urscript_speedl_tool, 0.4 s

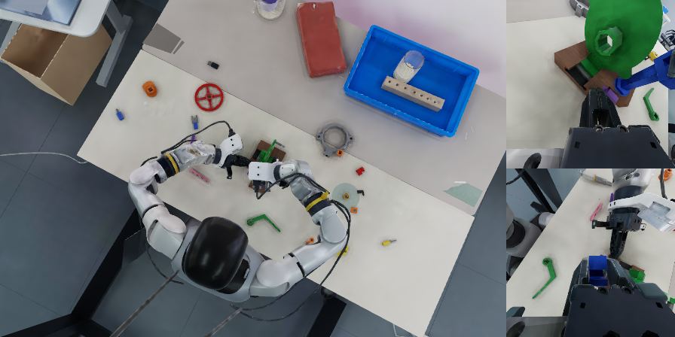R 5 1364 217, -65 76 4, 3 -3 100, 22. L -12 1433 273, 83 55 -6, 20 -40 -89, 0. Camera 1468, 0 98 17, 100 0 0

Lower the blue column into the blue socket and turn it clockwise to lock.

speedl(in_tool([0.000, 0.010, 0.000, -0.36, -0.02, 0.42]), a=5) # right
rq_move(253) # right
speedl(in_tool([0.000, 0.000, 0.000, 0.00, 0.00, 0.00]), a=5) # left
rq_move(255) # left
